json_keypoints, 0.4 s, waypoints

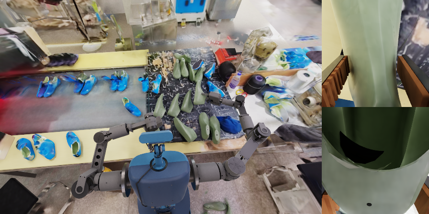R 623 -425 139, 63 72 -30, 2 36 93, 42. L 357 18 117, 13 -7 -99, 39 -91 12, 41. Camera -81 -20 1138, 53 -2 -85, -8 -100 -3
{"right": {"points": [548.2, -511.0, 174.2, 622.7, -435.9, 109.6, 624.3, -413.3, 167.7]}, "left": {"points": [340.9, 26.1, 235.7, 369.0, -10.2, 120.6, 345.0, 45.6, 113.4]}}

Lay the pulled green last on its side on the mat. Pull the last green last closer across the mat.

{"right": {"points": [548.2, -511.0, 174.2, 623.2, -428.3, 129.3, 623.7, -421.0, 147.9]}, "left": {"points": [329.0, -0.5, 222.2, 347.7, -19.2, 104.7, 341.2, -0.5, 102.4]}}
